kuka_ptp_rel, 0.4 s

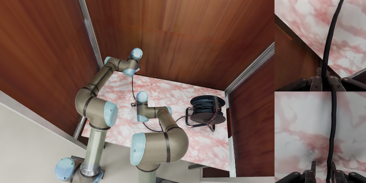R joints 105 -63 110 -154 -86 -14, 566 3 28, 24 14 -96, -50 87 0, 27. L joints -97 -137 -58 -61 111 -53, 837 159 143, 27 34 -90, -76 65 2, 7. Camera 40 -106 1181, 49 11 -87, 22 -98 0

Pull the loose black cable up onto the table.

R: PTP_REL {A1 -1.36, A2 -9.07, A3 1.48, A4 7.38, A5 0.28, A6 -1.22}
R: GRIP(56.4)
L: PTP_REL {A1 4.29, A2 -0.51, A3 0.53, A4 1.21, A5 5.60, A6 -3.90}
L: GRIP(0.0)
